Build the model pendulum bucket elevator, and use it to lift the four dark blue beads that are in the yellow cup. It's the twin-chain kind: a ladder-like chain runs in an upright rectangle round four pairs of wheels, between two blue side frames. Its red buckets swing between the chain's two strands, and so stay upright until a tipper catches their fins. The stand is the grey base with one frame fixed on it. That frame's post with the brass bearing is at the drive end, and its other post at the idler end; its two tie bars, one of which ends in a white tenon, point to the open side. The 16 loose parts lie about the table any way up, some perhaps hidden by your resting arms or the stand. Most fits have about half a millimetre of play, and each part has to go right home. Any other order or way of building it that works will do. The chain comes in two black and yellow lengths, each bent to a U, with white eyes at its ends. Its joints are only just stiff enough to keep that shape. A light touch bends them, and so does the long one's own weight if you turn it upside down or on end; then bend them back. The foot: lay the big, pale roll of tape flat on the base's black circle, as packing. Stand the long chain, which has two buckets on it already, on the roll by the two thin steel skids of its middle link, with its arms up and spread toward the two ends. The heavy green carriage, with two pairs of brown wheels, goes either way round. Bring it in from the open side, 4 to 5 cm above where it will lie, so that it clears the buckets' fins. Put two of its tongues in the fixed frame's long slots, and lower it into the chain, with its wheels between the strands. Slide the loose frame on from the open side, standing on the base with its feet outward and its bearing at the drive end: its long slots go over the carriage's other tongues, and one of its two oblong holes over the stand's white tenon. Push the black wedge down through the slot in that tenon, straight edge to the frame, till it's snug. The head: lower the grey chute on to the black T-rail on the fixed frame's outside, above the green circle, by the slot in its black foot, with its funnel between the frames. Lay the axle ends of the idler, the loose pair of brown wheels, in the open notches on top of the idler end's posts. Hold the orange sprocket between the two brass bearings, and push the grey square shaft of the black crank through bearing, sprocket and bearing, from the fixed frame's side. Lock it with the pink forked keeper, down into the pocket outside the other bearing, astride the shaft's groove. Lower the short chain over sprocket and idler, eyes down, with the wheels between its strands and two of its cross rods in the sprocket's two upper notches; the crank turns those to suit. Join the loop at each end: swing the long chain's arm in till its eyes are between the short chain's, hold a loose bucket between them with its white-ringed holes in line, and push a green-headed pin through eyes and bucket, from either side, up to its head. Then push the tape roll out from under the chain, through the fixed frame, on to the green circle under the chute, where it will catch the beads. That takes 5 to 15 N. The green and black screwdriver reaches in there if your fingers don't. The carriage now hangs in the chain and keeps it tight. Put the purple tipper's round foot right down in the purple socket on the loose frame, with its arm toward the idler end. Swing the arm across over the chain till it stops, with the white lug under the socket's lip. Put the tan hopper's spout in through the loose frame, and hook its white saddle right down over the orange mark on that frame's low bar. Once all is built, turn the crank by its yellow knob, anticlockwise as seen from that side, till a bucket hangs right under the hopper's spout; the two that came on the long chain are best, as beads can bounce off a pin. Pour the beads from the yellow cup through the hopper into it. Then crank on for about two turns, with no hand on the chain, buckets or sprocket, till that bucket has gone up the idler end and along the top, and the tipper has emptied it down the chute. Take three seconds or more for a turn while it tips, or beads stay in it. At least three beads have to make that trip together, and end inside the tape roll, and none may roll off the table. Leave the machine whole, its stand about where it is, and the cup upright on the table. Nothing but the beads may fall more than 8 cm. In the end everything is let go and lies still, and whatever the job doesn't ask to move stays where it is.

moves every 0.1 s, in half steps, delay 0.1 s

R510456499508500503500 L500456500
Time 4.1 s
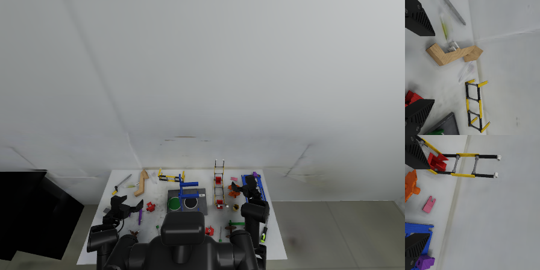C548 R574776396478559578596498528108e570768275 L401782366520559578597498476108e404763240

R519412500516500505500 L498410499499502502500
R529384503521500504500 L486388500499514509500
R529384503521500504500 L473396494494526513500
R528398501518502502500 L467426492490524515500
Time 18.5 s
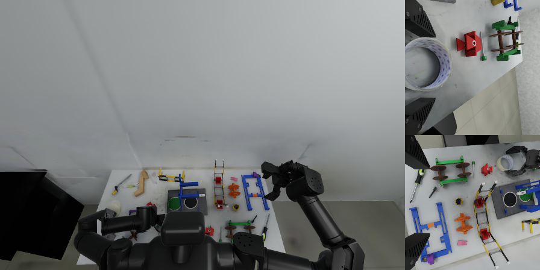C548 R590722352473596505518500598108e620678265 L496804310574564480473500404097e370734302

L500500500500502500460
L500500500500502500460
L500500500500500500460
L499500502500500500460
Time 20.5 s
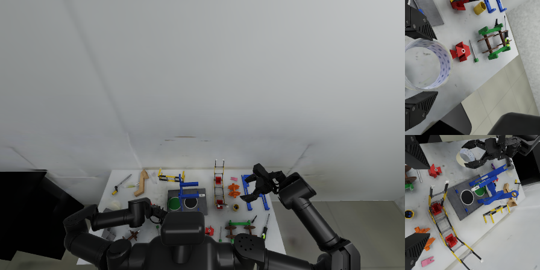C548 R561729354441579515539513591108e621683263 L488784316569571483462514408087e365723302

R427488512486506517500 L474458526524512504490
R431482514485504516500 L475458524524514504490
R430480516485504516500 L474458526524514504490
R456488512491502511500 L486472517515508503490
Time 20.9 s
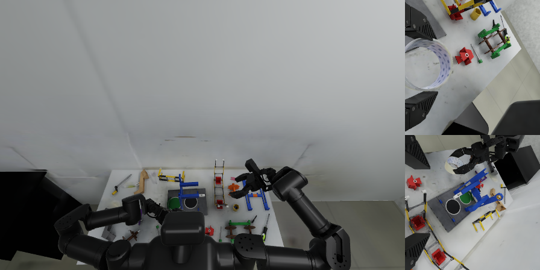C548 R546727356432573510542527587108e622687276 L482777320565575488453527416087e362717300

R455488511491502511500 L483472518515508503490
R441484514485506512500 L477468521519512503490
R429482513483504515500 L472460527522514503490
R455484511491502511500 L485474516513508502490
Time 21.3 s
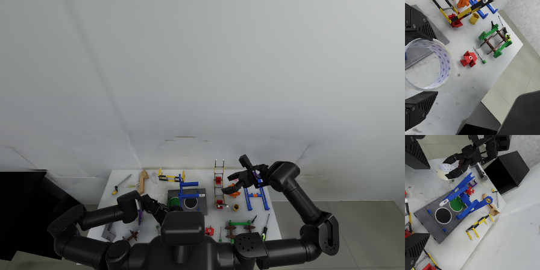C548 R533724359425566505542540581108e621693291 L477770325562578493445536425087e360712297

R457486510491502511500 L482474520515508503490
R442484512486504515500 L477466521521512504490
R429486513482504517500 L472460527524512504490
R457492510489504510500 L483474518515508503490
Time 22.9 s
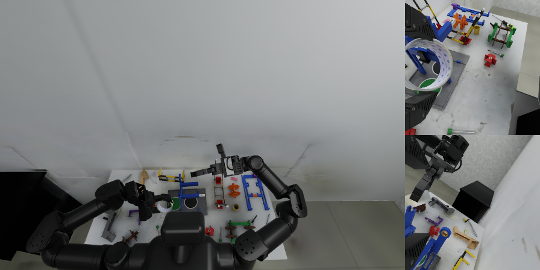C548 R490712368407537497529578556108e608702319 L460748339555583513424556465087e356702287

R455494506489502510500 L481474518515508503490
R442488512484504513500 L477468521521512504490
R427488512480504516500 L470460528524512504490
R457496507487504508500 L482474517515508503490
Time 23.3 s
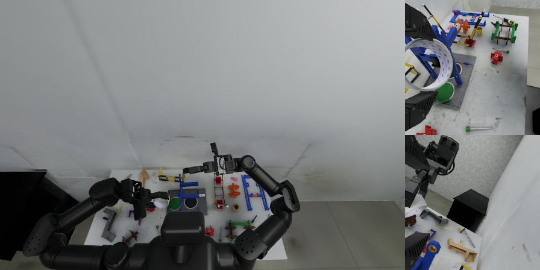C548 R479710371404529496523585547108e603705324 L455743343554582519421557478087e356701286

R457496507487504508500 L485476519515506503490
R443488510485504512500 L486470522520510506490
R428490508483502515500 L481462528523512505490
R455494506489502510500 L491474518515508503490
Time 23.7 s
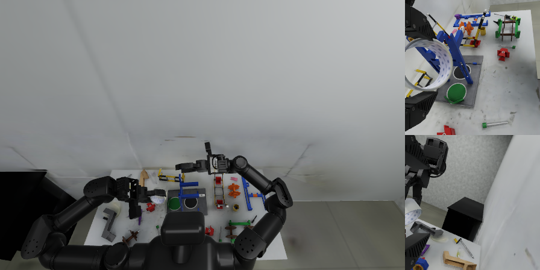C548 R469707373402520496517591538108e598708329 L451737347553581525418557490087e356700285

R483502501495500504500 L500472526522508503490
L506462538533512505490
L515456543537514505490
L519458544539512506490
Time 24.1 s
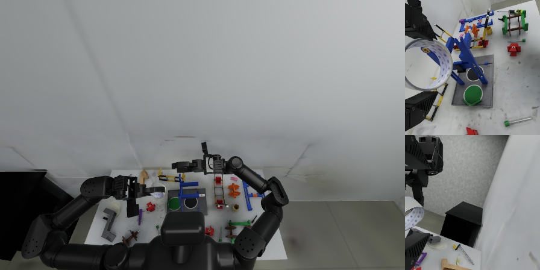C548 R463706374401516496514593534108e595710331 L450731353552578535416554505087e356699287

L523460541538512508490
L526460541538512508490
L527460542537514505490e505486518
L527460539537514505490e505484515
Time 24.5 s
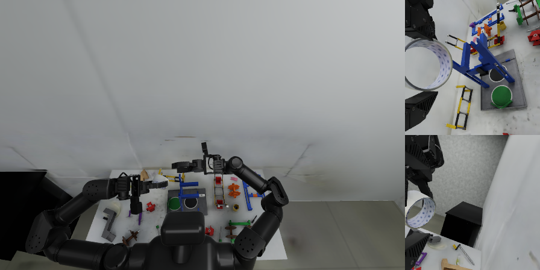C548 R463707374401516496514593533108e595710331 L454723364552567553415544527087e357698292

L516478520521508504490
L516480515518508505490
L516478523523508505490
L517476521524508504490
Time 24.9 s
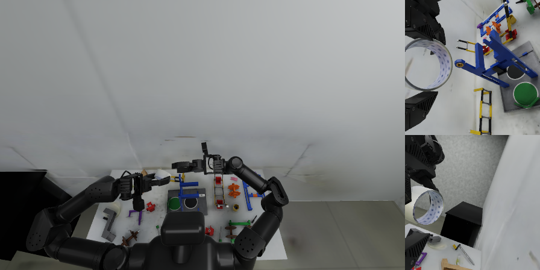C548 R463707374401516496514593533108e595711331 L456718370553560560415536538087e358697294

L512486510513506502490
L511488509509504501490
L511486512512504503490
L510486511513504502490
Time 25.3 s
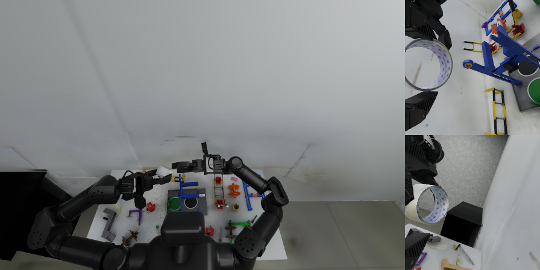C548 R463707374401516496514593533108e595711331 L458715374553553566416529545087e358696295

L510488507510504499490
L507490507509504501490
L507492507508504503490
L510492507506504502490
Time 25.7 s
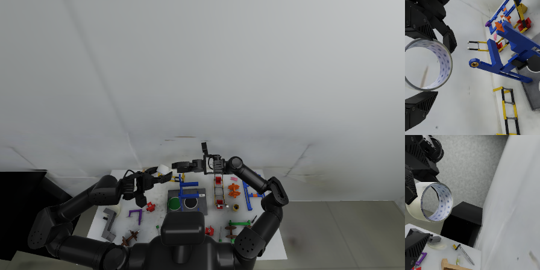C548 R463707374401516496514593533108e595711331 L460712376554549568416524549087e358696296

L510492507507504500490
L505494503
L504500498
hold
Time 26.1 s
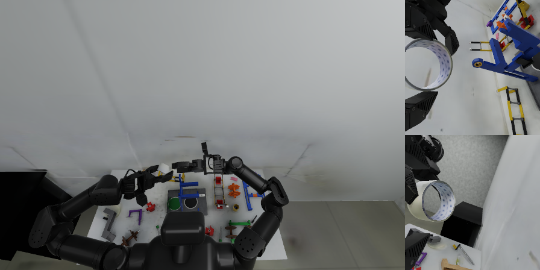C548 R463707374401516496514593533108e595711331 L460711377555547569417522551087e359696296

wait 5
R487504498
R472508499498502499500
R477508495
R478508490
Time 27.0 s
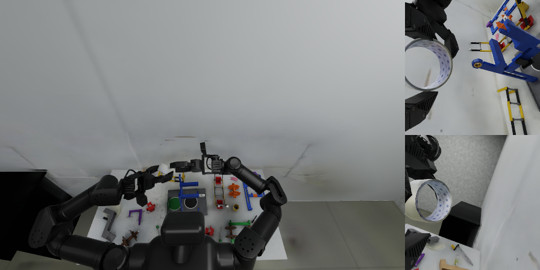C548 R460707374401516498514593533108e593711332 L461711377555547569417522551087e359696296

R479506496
R477508495
R486506496
R489506498
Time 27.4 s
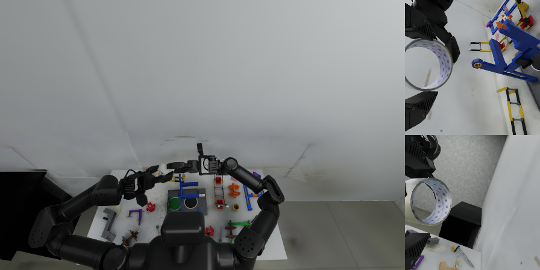C548 R456707374401516497514593533108e591712334 L461711377555547569417522551087e359696296

R487506498
R485506497
R484506499
R486508500
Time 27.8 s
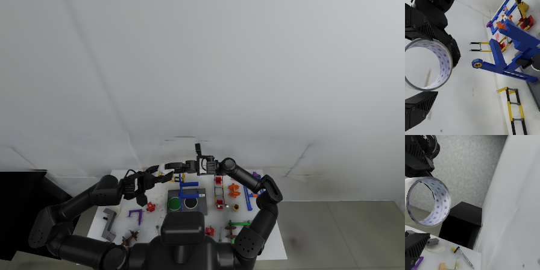C548 R453708374401516497514593533108e589712335 L461711377555547569417522551087e359696296

R493506500
R498504499
R500504500
hold
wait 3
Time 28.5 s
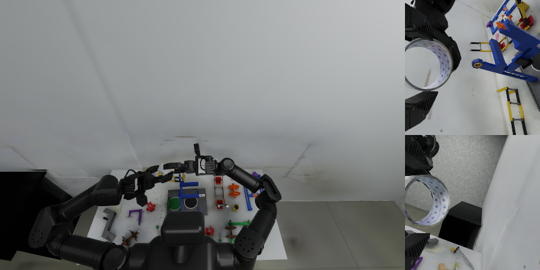C548 R452708374401516497514593533108e588713336 L461711377555547569417522551087e359696296

hold
R500500500501498498460
R500500500501498498460
R500498500500500500460
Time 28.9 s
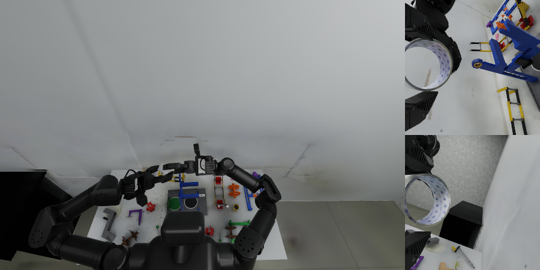C548 R452709373401516497514593533104e588713336 L461711377555547569417522551087e359696296

R500502500500500500460
R500502500500500500460
R500502500500500500460
R500502500500500500460
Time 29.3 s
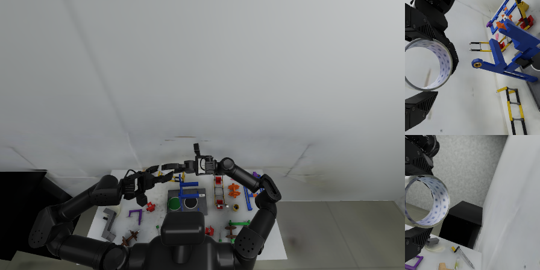C548 R452708374401516497514593533087e588712336 L461712377555547569417522551087e359696296

hold
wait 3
L500498500500500500520
L500498500500500500520
L500498500500500500518
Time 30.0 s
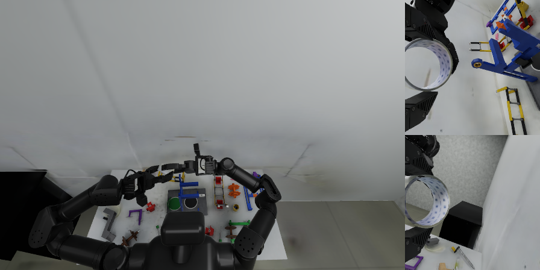C548 R452709373401516497514593533087e588713336 L461712377555547569417522551087e359696296

L500500500500500500510
hold
hold
hold
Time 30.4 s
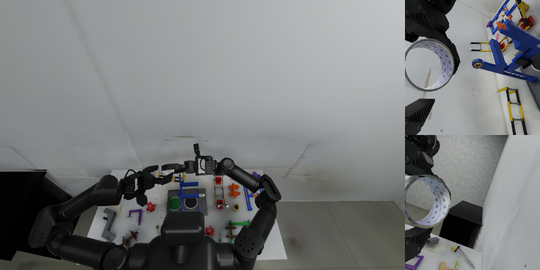C548 R452709374401516497514593533087e588713336 L461711377555547569417522551107e359696296

hold
L488490485
L477482473
L474478474
L487488484
L490490486
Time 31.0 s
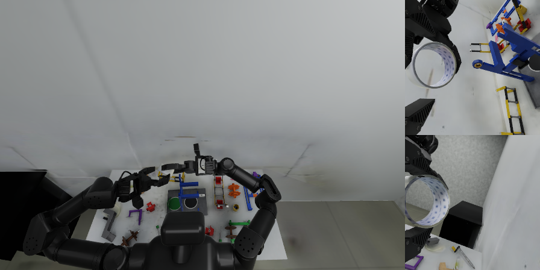C548 R452709373401516497514593533087e588713336 L457708373555547569417523551107e357696291

L488492485
L485490486
L489492488
L490492489
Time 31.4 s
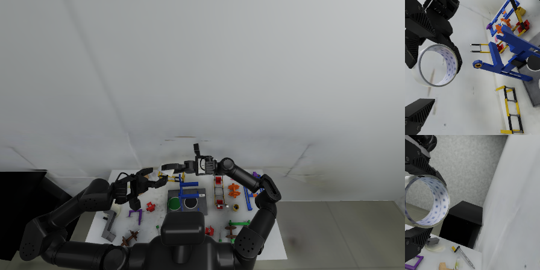C548 R452709373401516497514593533087e588713336 L455707370555547569417523551107e356695288

L492494490
L492494490
L492496490
L494496494
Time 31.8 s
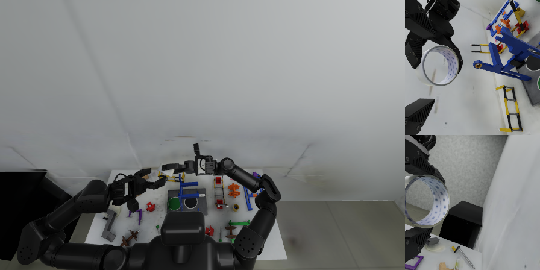C548 R452709373401516497514593533087e588713336 L454705368555547569417523551107e356695286

L498498496
hold
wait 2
R526514505514492497490 L485510497487492494500
R554528509528484494490 L474518495474486488500
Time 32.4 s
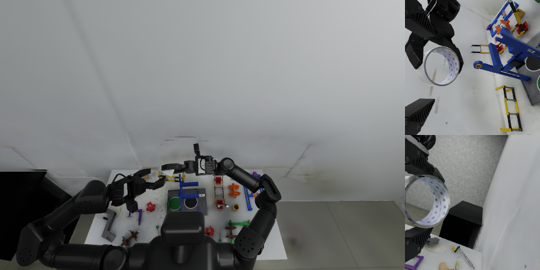C548 R452709373401516497514593533087e588713336 L454705368556546569417523552107e356695285

R568532521530482494490 L468522501468482484500
R566532520530482494490 L468524501465482484500
R564532518530482494490 L467526500467482485500
R564532518530482494490 L468526501468482484500
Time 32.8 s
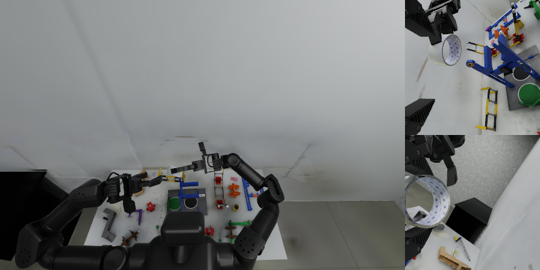C548 R465716375404523486511582556087e591710335 L448708366554556563416542534107e355696283

R566532517530482494490 L469526499468480484500
R565532514530482494490 L469526499468480484500
R538518508519490496490 L480518501479490491500
R537522503517492497490 L480516501481490492500
